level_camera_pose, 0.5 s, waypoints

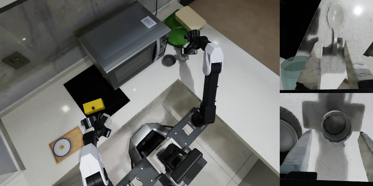R 348 858 635, -2 93 35, 100 1 4, 68. L -220 899 88, 14 94 32, 92 0 -39, 31. Camera 926, 0 94 34, 100 0 0
R587715409498593535600501504068 L445725272514594532592500461031

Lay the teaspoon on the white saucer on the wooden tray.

R587715409498594535600501504070 L445729273513594532593500462030
